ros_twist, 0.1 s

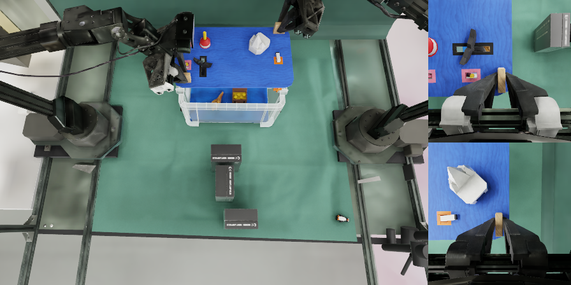R 210 -133 286, 0 50 -86, 100 1 1, 10. L 54 114 289, 0 -50 -86, -100 -1 0, 10. Camera -302 24 873, 30 2 -95, 2 -100 -1

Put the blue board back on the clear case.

right_twist: {linear: {x: -0.002, y: -0.001, z: -0.109}, angular: {x: 0.00, y: 0.00, z: 0.00}}
right_gripper: {position: 0.000}
left_twist: {linear: {x: 0.002, y: 0.000, z: -0.105}, angular: {x: 0.00, y: 0.00, z: 0.00}}
left_gripper: {position: 0.000}
